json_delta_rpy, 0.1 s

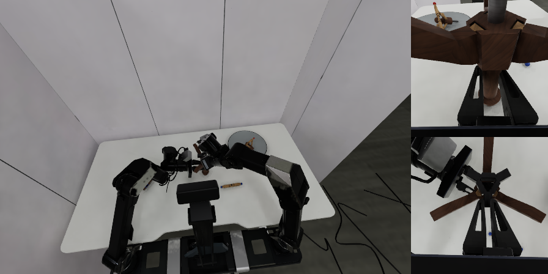R 308 -46 176, 57 30 -76, 47 -88 1, 11. L 336 -29 73, -3 -99 -16, -100 3 0, 22. Camera -122 -13 809, 66 -4 -75, -10 -99 -3

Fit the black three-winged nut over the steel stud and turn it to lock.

{"right": {"position": {"x": -0.6, "y": 0.1, "z": -1.6}, "grip": 0.00}, "left": {"grip": 0.01}}
